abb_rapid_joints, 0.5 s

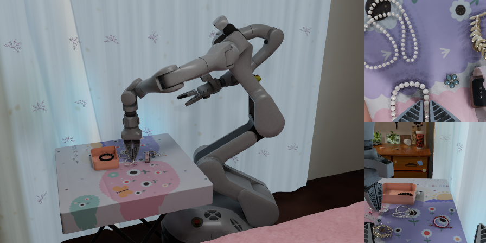R joints -156 -4 3 -152 -4 25 11, 210 -143 244, 89 29 -34, 32 -95 2, 119. L joints -28 44 103 -104 -19 54 -53, 475 148 29, 0 -5 -100, -100 6 0, 5. Base. Camera 278 1844 844, -3 -94 -34, -100 3 0
T_ROB_R: MoveAbsJ [-156.4,-4.4,3.3,-152.4,-4.3,24.8,10.9], vmax, fine, tool0;
T_ROB_R: g_MoveTo 119.0;
T_ROB_L: MoveAbsJ [-28.4,44.0,103.3,-104.2,-18.7,53.7,-53.1], vmax, fine, tool0;
T_ROB_L: g_MoveTo 4.8;
Set_base [0.0,0.0,0.0];

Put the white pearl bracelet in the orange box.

T_ROB_L: MoveAbsJ [-40.0,46.1,101.2,-108.4,-21.0,57.3,-63.3], vmax, fine, tool0;
T_ROB_L: g_MoveTo 0.9;
Set_base [-0.1,0.0,0.0];
